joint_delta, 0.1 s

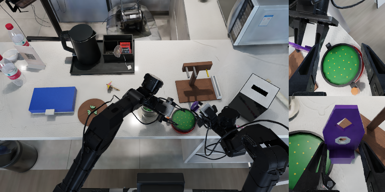R joints 11 113 -24 -68 20 -27, 393 -195 99, 77 50 -38, 62 -74 27, 42. L joints -38 143 -119 26 -61 75, 330 -110 144, -30 -87 -39, -78 46 -42, 55. Camera 2 28 918, 48 1 -88, 1 -100 0

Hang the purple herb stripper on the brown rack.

R495520450523448554458 L500500500500499501501
